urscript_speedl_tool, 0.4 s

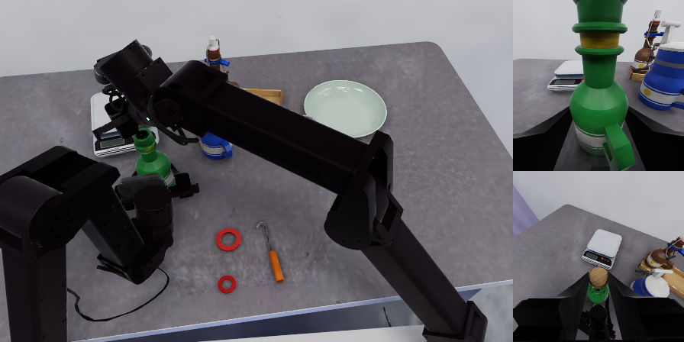R -215 487 504, -49 62 61, 78 0 63, 30. L -216 664 502, -21 20 96, 98 -1 22, 70. Camera 717, 0 80 60, 100 0 0

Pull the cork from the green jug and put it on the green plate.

speedl(in_tool([-0.008, 0.050, -0.009, 0.00, 0.00, -0.01]), a=5) # right
rq_move(255) # right
speedl(in_tool([0.036, 0.002, 0.001, 0.02, 0.12, -0.09]), a=5) # left
rq_move(172) # left
